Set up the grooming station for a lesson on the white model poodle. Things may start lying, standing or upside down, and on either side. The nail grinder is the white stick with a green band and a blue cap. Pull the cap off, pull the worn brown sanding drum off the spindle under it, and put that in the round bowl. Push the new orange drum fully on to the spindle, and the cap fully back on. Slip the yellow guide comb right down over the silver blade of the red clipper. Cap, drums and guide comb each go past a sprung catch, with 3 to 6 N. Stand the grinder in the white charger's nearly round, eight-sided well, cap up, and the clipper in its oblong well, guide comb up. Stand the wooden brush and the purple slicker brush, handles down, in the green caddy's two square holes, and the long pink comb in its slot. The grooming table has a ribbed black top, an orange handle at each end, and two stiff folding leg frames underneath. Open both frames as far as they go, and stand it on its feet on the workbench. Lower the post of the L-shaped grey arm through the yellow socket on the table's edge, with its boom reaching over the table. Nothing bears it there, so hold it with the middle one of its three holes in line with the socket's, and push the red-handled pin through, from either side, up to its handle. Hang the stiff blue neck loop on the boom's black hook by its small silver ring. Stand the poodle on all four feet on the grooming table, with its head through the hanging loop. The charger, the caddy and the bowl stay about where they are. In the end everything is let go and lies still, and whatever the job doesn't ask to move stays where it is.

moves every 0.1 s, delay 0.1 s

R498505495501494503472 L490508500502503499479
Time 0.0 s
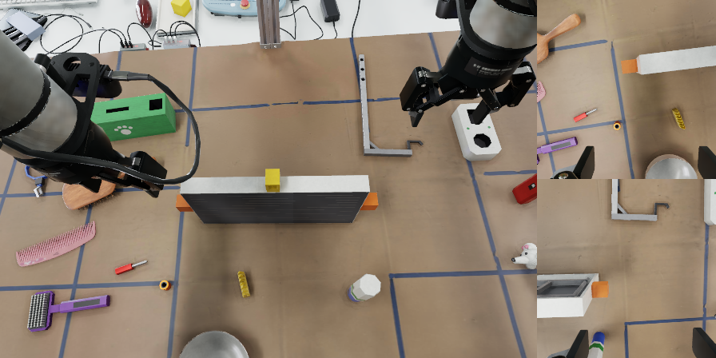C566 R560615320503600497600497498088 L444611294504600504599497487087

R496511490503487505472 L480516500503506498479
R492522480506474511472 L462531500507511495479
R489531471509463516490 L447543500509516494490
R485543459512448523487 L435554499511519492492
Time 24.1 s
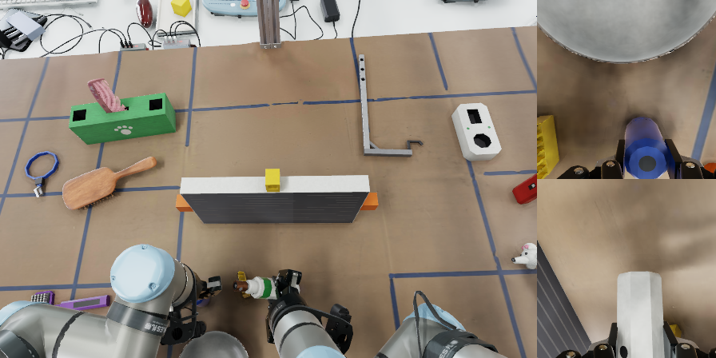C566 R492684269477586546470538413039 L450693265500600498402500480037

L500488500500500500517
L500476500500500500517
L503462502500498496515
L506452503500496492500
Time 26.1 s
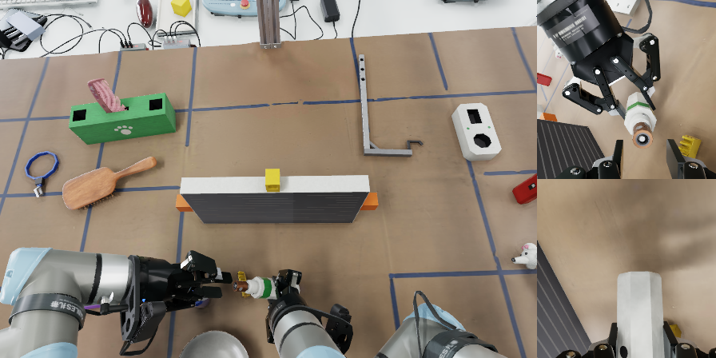C566 R492684269477586546470538413039 L471665267577564502446567449040

hold
hold
L508506500
L515512501
L521517500
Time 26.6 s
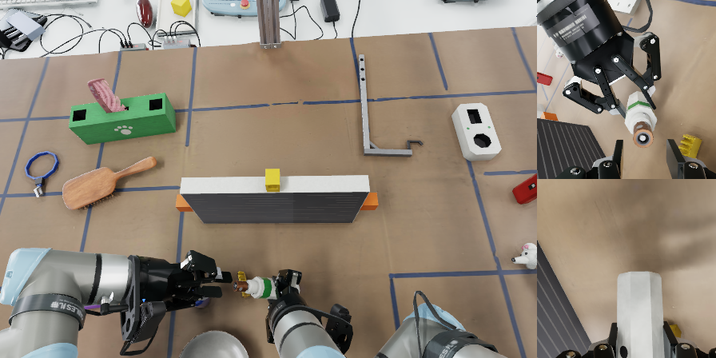C566 R492684269477586546470538413039 L471665268577564502446567449040

L525520500
L520516500499501500460
L514511499499501500460
L508506499499501500460
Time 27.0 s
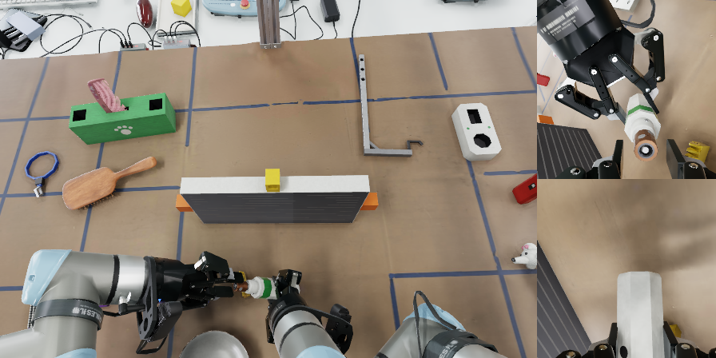C566 R492684269477586546470538413039 L476669268577564502446567449040

L504503499
L502502499499500500472
L501501499499500500479
L498499499499500500479
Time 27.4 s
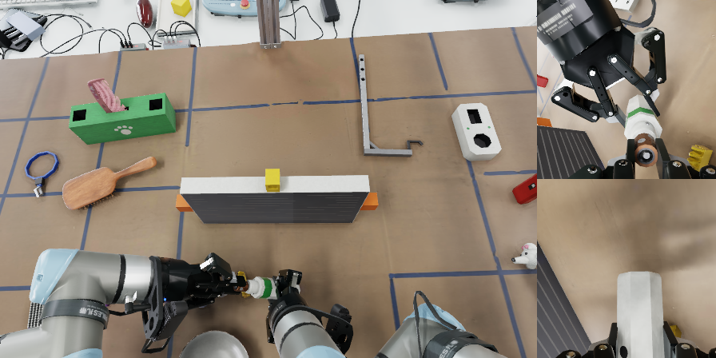C566 R492684269477586546470538413039 L477670268577564502446567449021

L496497499499500500479
L489491499
L482485500
L478482500
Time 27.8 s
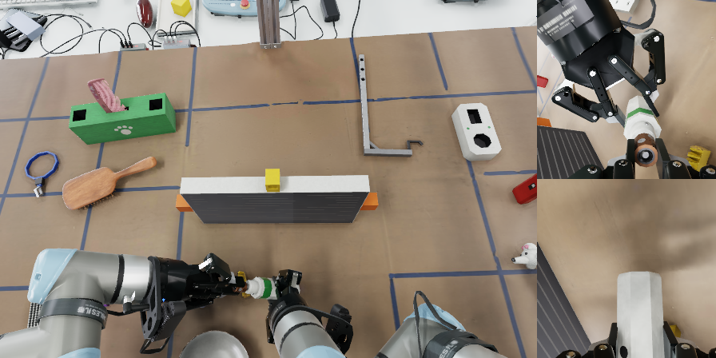C566 R492684269477586546470538413039 L476669268577564501446566449021

L476480500
L482484500
L487489500
L493493500
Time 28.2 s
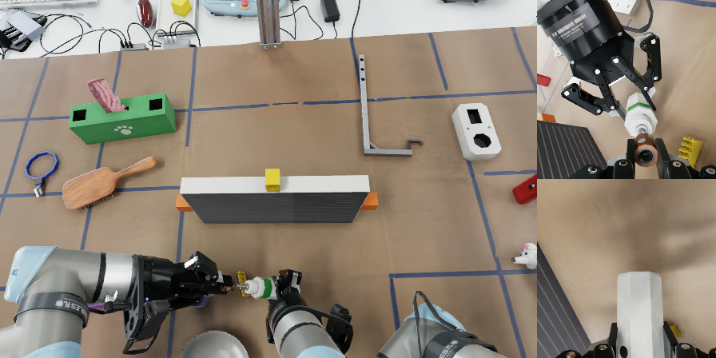C566 R492684269477586546470538413039 L471665268577564501446566448021

L496497500
L498498500
hold
hold
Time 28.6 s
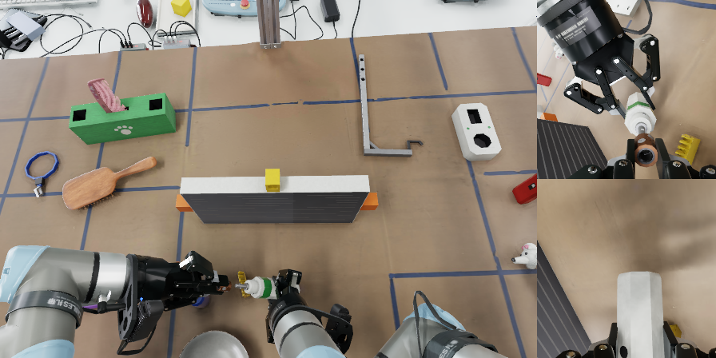C566 R492684269477586546470538413039 L470664268577564501446566448021

hold
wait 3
L499504493502505504490
L498507486504509509490
L495514471509518518490
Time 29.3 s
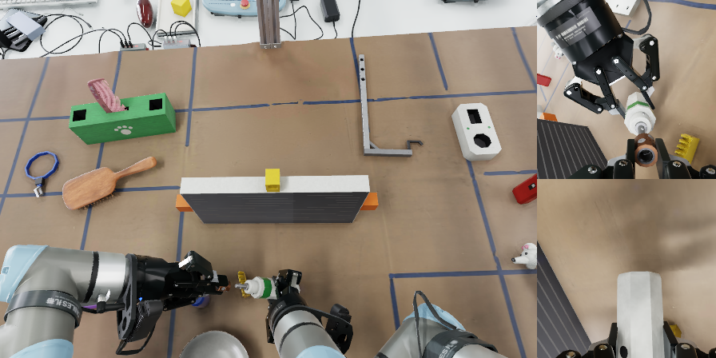C566 R492684269477586546470538413039 L470664267576565501445566449021

L492519458512526526490
L488527441517537537490
L485532429521546546490
L483535422523550551490
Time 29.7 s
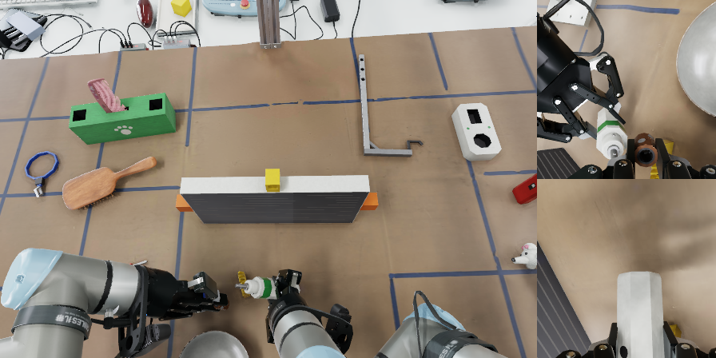C566 R492684269477586546470538413039 L468669256557582492420553473021

L481536420524553553490
L483539431522546546490
L485542443519539539490
L489549462513527526490
